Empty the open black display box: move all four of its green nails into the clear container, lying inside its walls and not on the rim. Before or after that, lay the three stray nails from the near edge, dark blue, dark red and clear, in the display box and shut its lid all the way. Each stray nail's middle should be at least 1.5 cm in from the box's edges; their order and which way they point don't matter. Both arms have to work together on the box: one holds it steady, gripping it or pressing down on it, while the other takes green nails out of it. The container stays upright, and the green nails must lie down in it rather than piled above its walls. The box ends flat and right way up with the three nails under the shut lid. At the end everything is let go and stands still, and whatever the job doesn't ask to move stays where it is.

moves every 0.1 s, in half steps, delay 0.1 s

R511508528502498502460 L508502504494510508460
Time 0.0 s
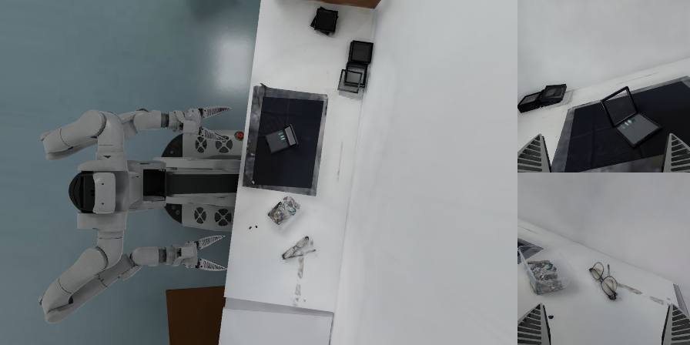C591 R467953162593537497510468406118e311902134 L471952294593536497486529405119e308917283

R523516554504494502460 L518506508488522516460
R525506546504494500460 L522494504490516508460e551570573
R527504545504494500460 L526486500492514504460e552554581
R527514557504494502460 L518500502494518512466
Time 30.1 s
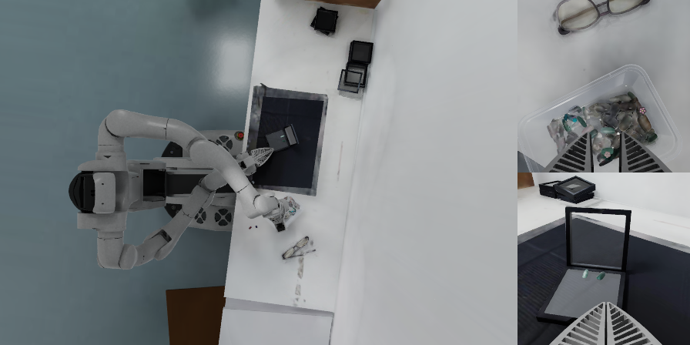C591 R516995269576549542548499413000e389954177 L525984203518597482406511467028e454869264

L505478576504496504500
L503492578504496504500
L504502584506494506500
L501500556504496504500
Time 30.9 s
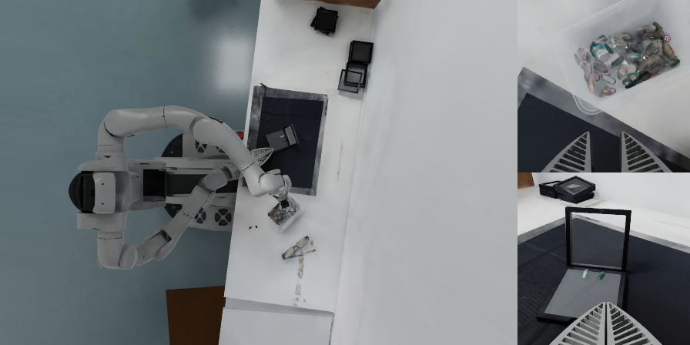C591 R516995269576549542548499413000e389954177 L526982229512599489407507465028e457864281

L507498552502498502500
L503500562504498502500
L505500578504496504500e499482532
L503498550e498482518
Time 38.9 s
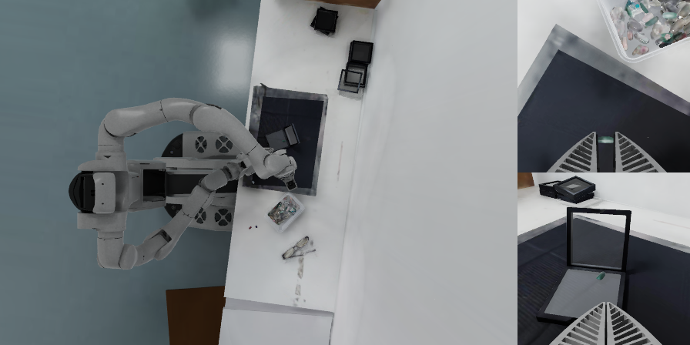C591 R516995269576549542548499413000e389954177 L530981244512599489409506460015e457863290

L495500450496500500500
L499496436494498498500
L499496422494500496500
L495502450
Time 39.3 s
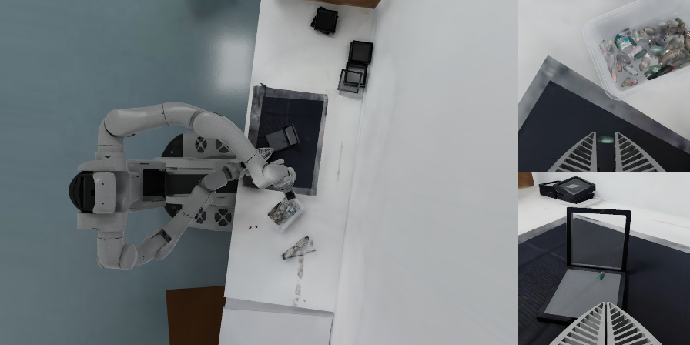C591 R516995269576549542548499413000e389954177 L531980232514598486409508460015e457864285

L495502448496500498500
L499498436494498496500
L497498424494500498500
L495502450e495498462
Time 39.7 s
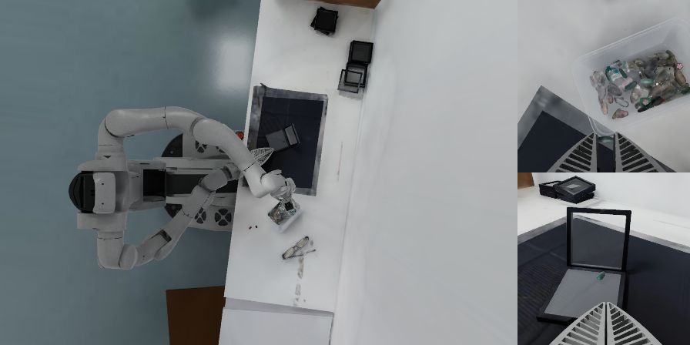C591 R516995269576549542548499413000e389954177 L531979220518597483409510460015e457866279

L497504444496502498500
L499508432494500496500
L497512424492500496500
L495512446494502498500
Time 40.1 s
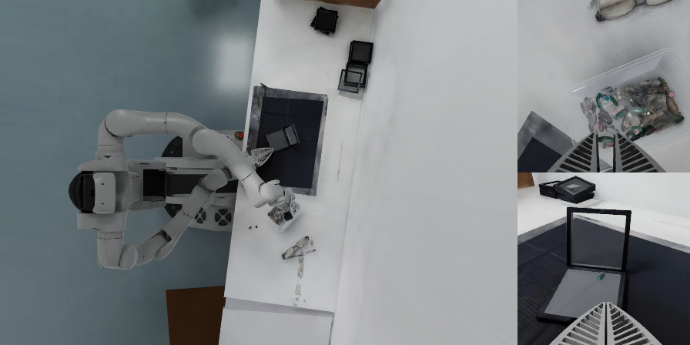C591 R516995269576549542548499413000e389954177 L532980210521596481409511460015e456868272

L493524468
L498532482
L498536488
L498530488
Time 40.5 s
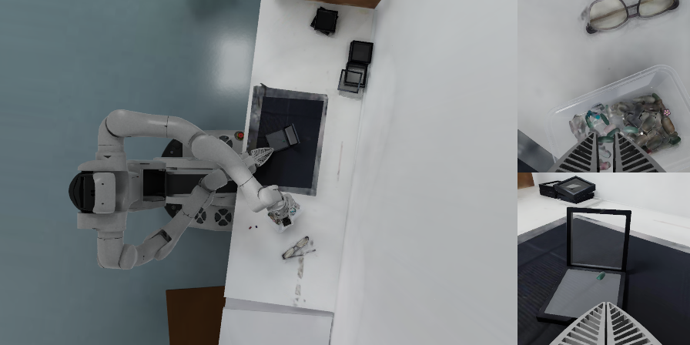C591 R516995269576549542548499413000e389954177 L532985204521595479409512460015e455871267

L496524490
L496518490
L498516492
L500514494498500500500
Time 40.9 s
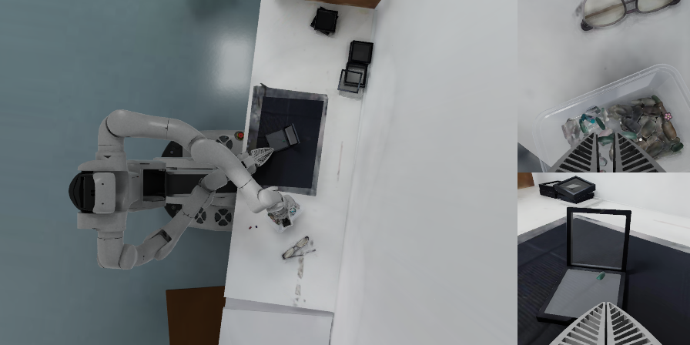C591 R516995269576549542548499413000e389954177 L531989203521595479409511460015e454873264

L498512494e500504500
L498512494
L498512494
L498508494
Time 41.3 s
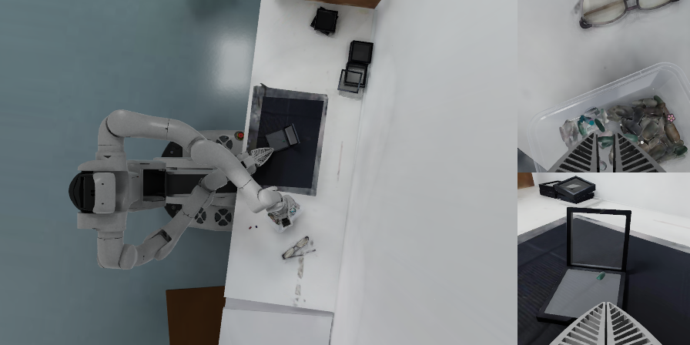C591 R516995269576549542548499413000e389954177 L532991202522595479409512460015e454874263

L498504496
hold
hold
hold
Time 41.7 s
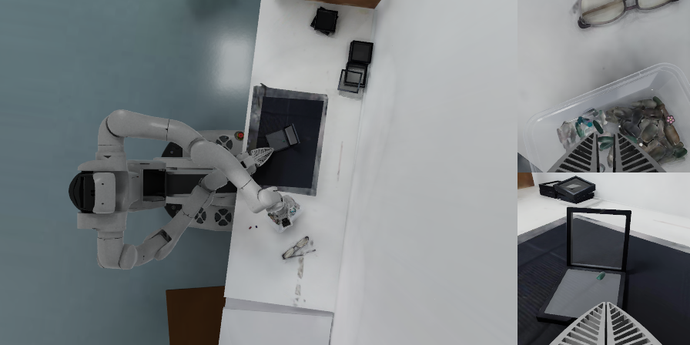C591 R516995269576549542548499413000e389954177 L532992202522595479409512460015e453875263

hold
hold
hold
hold
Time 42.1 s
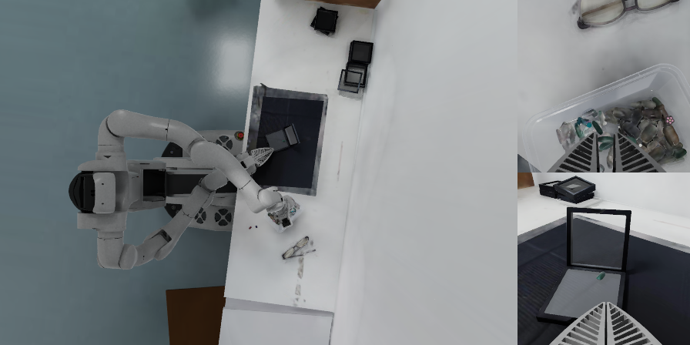C591 R516995269576549542548499413000e389954177 L531992202521595478409511460015e453875262

L500500500500500500514
L500500500500500500514
L500498500500500500509
L500496500
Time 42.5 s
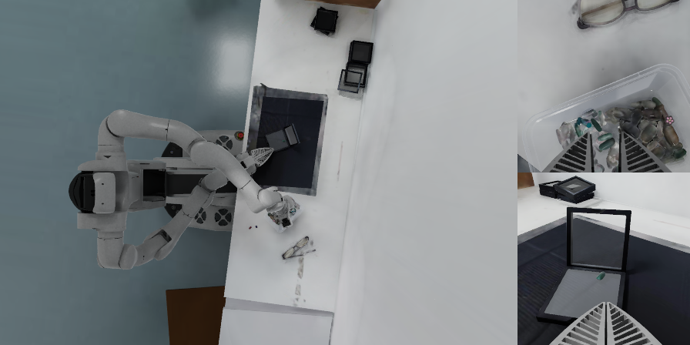C591 R516995269576549542548499413000e389954177 L531992202521595478409511460027e453875263

L500470502
L500442504
L501432542502502502500
L501438576506506504500
